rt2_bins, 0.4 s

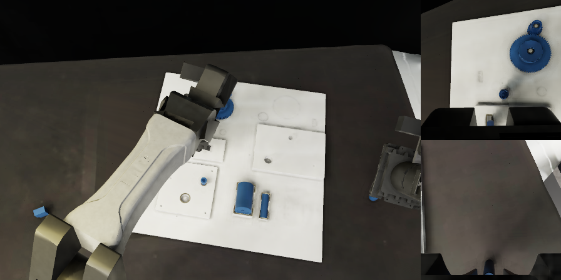R 338 -375 44, 44 -16 -88, -35 -94 0, 35. L 474 10 44, 49 8 -87, -23 -95 -22, 6. Camera 154 -14 735, 42 -4 -91, -7 -100 1

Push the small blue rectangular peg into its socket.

0 128 128 128 128 128 128 134 127 131 126 128 127 126 255
